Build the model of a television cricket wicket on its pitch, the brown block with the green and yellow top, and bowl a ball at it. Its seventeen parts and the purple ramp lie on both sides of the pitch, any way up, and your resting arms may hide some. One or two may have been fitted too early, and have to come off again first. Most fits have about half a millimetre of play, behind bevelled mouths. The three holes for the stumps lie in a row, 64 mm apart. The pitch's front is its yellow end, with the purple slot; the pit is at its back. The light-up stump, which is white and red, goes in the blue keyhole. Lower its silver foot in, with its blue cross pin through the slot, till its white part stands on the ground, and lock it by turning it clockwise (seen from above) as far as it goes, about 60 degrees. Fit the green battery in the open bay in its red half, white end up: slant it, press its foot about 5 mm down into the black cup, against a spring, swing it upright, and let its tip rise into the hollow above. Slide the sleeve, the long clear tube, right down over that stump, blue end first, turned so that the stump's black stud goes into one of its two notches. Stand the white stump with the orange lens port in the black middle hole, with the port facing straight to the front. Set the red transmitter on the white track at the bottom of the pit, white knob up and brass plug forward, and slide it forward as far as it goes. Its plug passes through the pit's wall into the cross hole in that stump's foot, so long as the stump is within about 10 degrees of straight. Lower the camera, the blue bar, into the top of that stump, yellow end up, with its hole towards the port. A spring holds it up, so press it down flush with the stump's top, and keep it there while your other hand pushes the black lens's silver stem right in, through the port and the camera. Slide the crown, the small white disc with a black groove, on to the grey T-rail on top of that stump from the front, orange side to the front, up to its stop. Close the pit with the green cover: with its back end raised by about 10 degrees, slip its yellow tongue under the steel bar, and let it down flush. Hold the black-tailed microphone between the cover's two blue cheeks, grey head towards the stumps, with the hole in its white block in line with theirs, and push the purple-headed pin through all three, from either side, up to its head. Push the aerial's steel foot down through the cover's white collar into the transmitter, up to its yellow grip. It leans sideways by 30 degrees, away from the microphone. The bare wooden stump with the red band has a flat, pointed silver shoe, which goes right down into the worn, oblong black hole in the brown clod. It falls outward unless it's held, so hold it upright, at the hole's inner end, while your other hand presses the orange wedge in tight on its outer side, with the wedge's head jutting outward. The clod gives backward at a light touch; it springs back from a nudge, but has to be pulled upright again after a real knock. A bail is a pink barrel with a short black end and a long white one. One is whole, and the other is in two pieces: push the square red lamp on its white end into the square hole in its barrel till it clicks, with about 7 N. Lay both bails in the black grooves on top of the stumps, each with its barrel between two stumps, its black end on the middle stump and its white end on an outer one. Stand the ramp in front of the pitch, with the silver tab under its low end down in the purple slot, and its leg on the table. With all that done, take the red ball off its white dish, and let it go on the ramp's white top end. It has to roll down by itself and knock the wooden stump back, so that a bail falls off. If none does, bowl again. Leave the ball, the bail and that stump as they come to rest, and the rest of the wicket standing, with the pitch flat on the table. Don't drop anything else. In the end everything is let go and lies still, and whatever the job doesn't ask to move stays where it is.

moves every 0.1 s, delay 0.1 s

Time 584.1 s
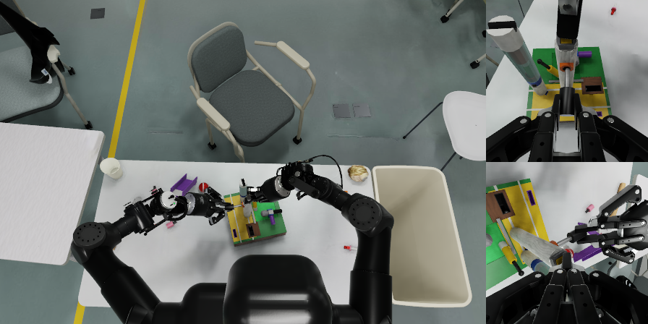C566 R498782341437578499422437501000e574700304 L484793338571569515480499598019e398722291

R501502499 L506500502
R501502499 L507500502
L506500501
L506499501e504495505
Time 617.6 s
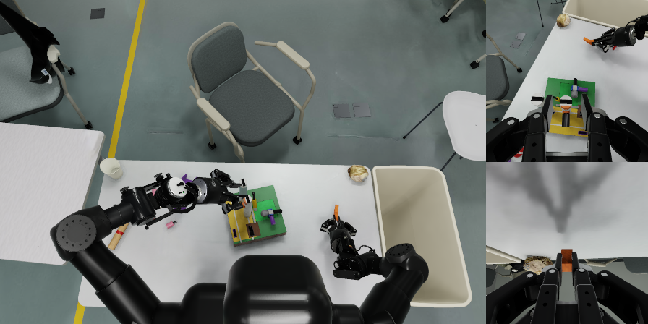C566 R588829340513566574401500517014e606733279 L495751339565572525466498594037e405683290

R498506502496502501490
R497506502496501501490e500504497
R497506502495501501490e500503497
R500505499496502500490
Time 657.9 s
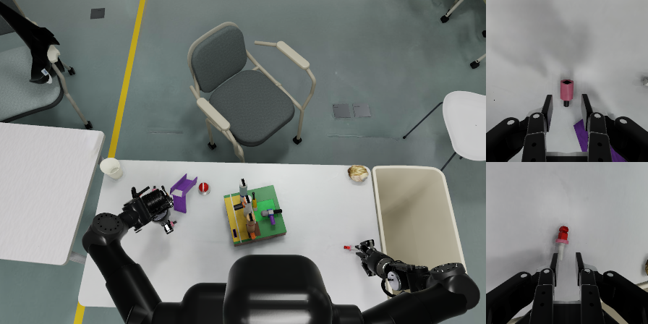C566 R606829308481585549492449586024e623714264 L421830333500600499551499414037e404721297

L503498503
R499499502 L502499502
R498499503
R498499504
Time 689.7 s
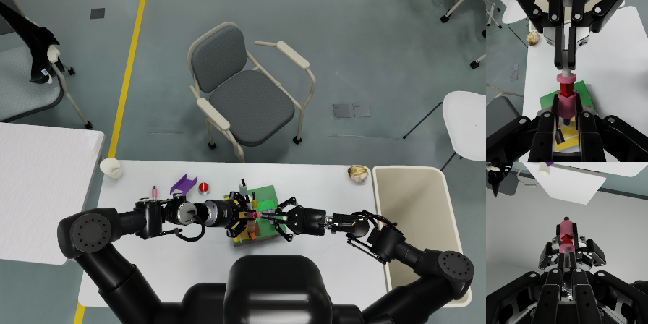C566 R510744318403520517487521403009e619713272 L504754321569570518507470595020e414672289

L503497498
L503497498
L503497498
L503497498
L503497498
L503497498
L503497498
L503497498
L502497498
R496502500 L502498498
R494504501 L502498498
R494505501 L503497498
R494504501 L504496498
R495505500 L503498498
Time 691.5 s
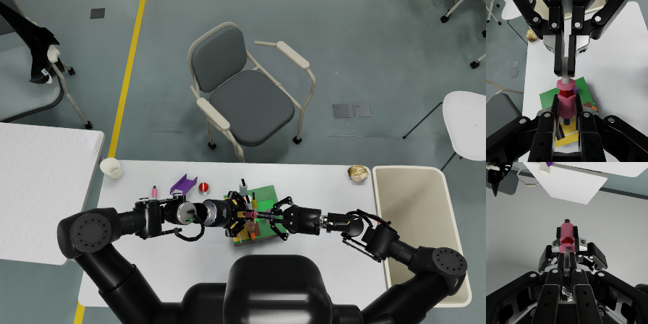C566 R507746319403519517487522403009e617715274 L502755322567572518506470595020e414672289

R503498497 L508493495500503497490
R503498497 L509493495500503497490
L507494497501502498490
L506495497
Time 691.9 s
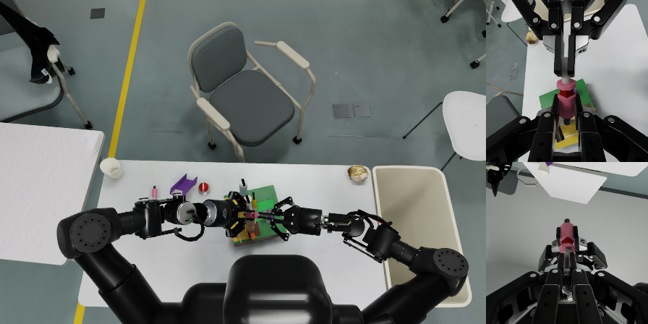C566 R508746319403519517487522403009e618714274 L503755321568571517507470595020e414672289

L505495497
L505495497
L505495497
L505495497
L505495497
L505495498
L505495498
L505495497
L505495497
L505495498
R499500499500502500493 L505495498
R499499499 L505495497
R497501499 L505495497
R495504500 L505496497
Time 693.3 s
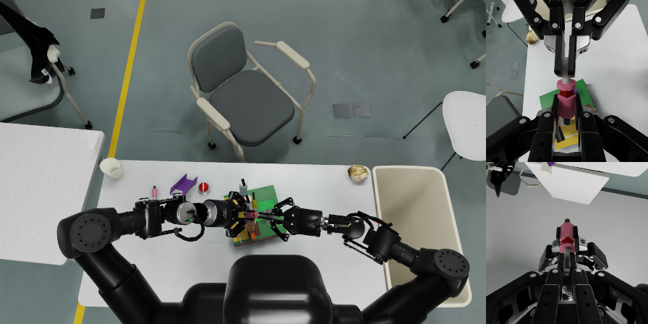C566 R508746319404519519485522404009e618714274 L503755321568571518507470595020e414672289

R493505501 L505496497
R493506501 L506494497
R493506500 L507494496500502497490
R493507500 L508493495500502497490
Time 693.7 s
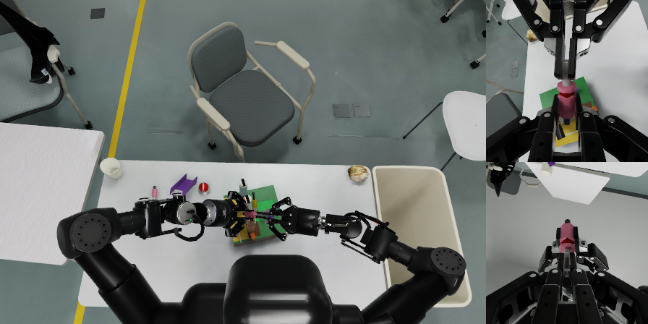C566 R506747319404519519485522404009e617716275 L502755322567572518506470595020e414672289

R497503498 L509492495500502497490
R501499497 L510491495501503496490
R504497496 L510491494501503496490
R505496496 L508493495500502497490
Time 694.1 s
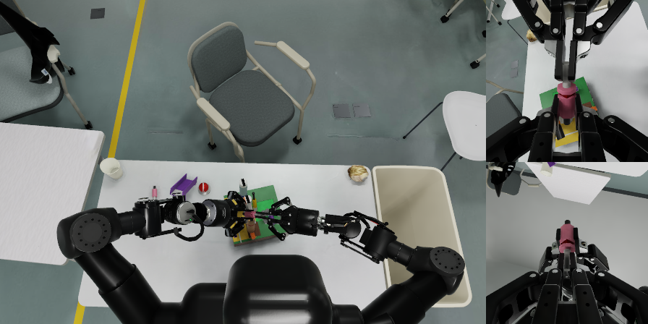C566 R507747319404519519485522404009e617716275 L503755321568571518507470595020e414672289

R503498498 L506494497
L505496498
L504497498
L503497498
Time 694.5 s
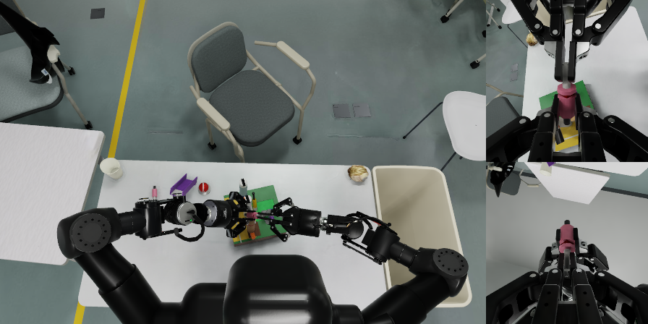C566 R507746318404519519485522403009e618714273 L504754321569570517507470595020e414672289

L503497498
L503497498
L503497498
L503497499
L503497499
L503497498
L503497498
L503497499
L503497499
R503497498497503500493 L503497498
R506494497495506501493 L503497498
R508493497494506502493 L502498499
R509492498494506503493
R509492498495506503493 L497503501
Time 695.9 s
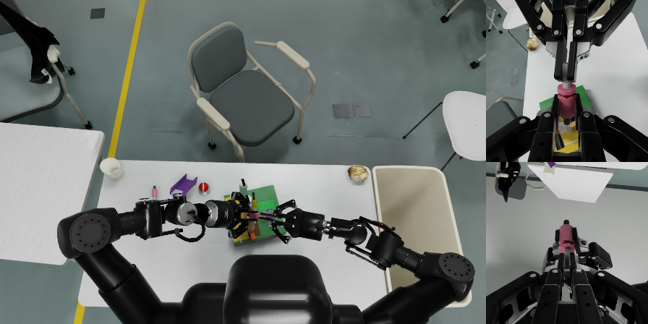C566 R510743317405518525477513404009e620712270 L506752320572568516508469595020e414672289

R509492498495506502493 L494505502
R510491499494507502493 L492507504500498503490
R511491500495507502493 L492508504500498503490
R507495500498504501492 L493506503
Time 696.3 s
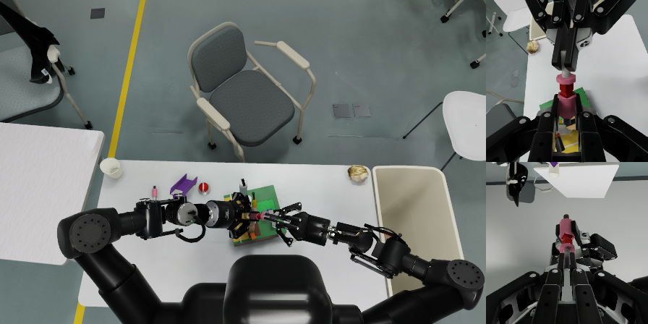C566 R513741317407517531469505405009e622710266 L506752320571568516508469595020e414672289

R502499499 L497502502
L497502502
L498502502
L498502502
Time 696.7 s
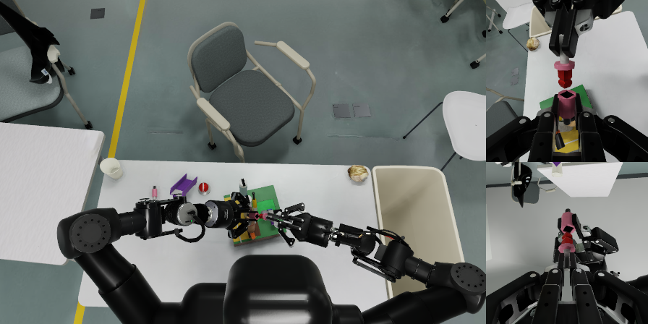C566 R514740316407517533467504406009e623709265 L505753320571569517508469595020e414672289

L497503501
L497503501
L498502502
L497502502
L497502502
L497502502
L497502502
L498502502
R498502500501499501493 L498502502
R496505501503498501493 L498502501
R495506501502498500493 L498502501
R494505500501498500493 L498502501
R495505500 L498502501
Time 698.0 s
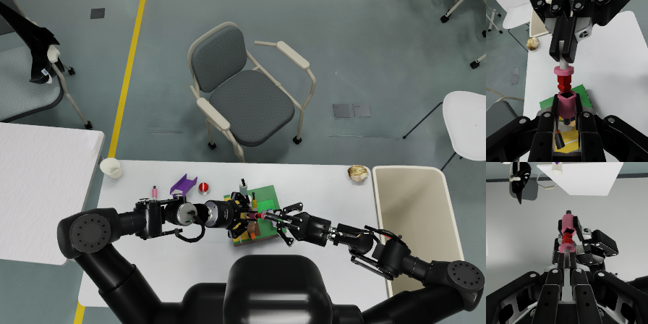C566 R513741317407515532468507405009e623711266 L505753320571569517508469595020e414672289

R496504500 L498502501
R496504501 L498502501
R496504501 L499501501
R496504501
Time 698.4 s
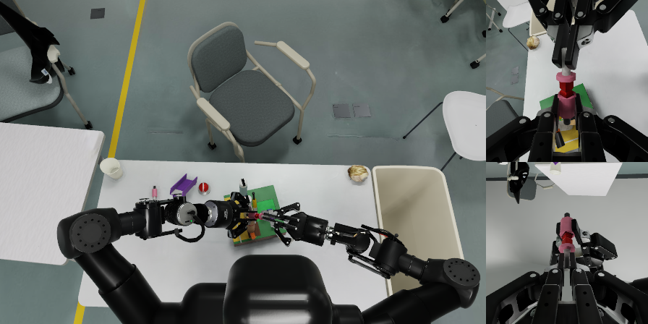C566 R511743317406515531469507405009e622713268 L505753320570569517507469595020e414672289

R496504501
R497503501
R498502500 L502498499
L502498498
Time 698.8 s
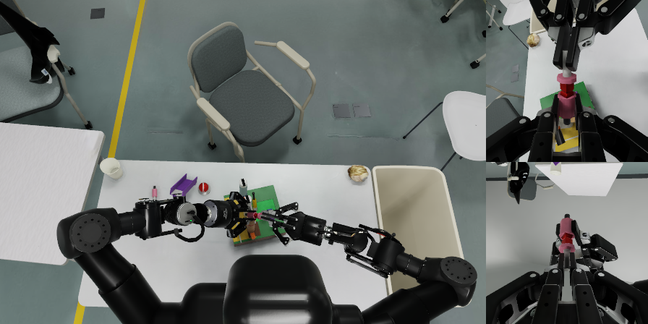C566 R510743318406515532469507405009e621714268 L504754321569570518507469595020e414672289

L502498498
L502498498
L502499498
L502499499
L502499499
L502499499
L501499499
L501499499
L501499499
L501499499
L501499499
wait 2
R498502501
R496504502
R495505502
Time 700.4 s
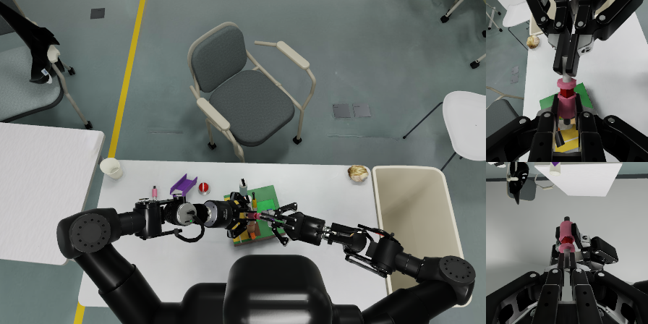C566 R509744318406515531470507405009e621714269 L504753320570569517507469595020e414672289

R495505502
R495505502 L503498499
R495505501 L504497499
R495505501 L505496498
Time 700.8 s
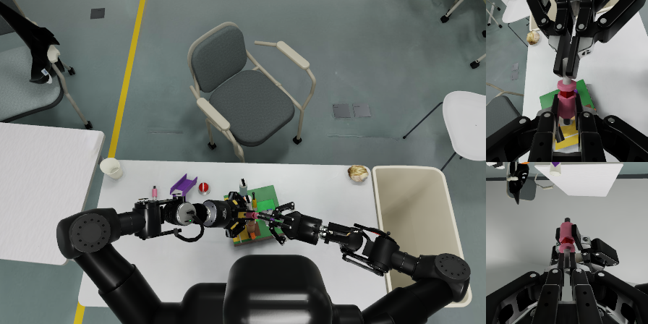C566 R508746319406515531469508405009e619716271 L503755321568571518506470595020e414672289

R495506501 L506495497
R499502499 L507494496
R504497497 L507494496
R504498498 L507494497
